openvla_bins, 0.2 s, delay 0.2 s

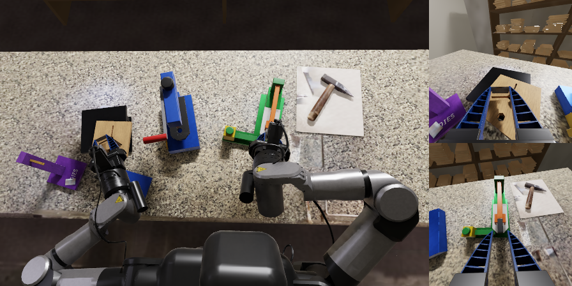R 181 -18 937, 18 -48 86, 98 19 -9, 31. L -395 -7 998, -43 -76 49, 89 -45 9, 39. Camera 1083, -4 -28 -96

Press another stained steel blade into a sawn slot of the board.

128 128 128 128 128 128 81 128 128 128 128 128 128 86
